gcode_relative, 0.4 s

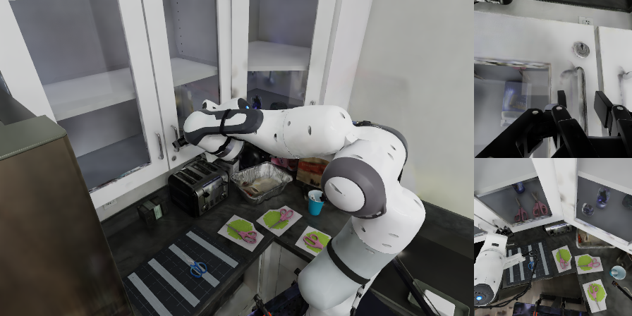R 636 161 578, 74 35 -57, -42 91 0, 36. Camera -211 460 1067, 71 -46 -54, -55 -84 0

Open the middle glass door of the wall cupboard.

G91 G1 X-1.4 Y-0.5 Z0.0 A-0.1 B-0.1 C0.4 S0.1
